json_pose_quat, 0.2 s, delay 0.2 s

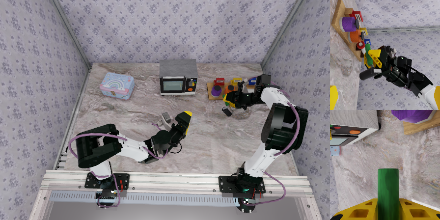R 381 -265 119, 34 71 -62, -10 -63 -77, 18. L 234 -60 181, 79 -62 -1, -2 -3 100, 91. Camera -167 13 906, 53 4 -85, 3 -100 -2
{"right": {"position": [0.381, -0.265, 0.119], "rotation": [0.413, -0.893, 0.118, -0.133], "gripper": 0.018}, "left": {"position": [0.234, -0.060, 0.181], "rotation": [0.628, 0.643, 0.300, 0.319], "gripper": 0.091}}

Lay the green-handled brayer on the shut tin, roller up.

{"right": {"position": [0.374, -0.193, 0.156], "rotation": [0.548, -0.818, 0.108, -0.138], "gripper": 0.004}, "left": {"position": [0.239, -0.061, 0.179], "rotation": [0.631, 0.630, 0.315, 0.326], "gripper": 0.092}}
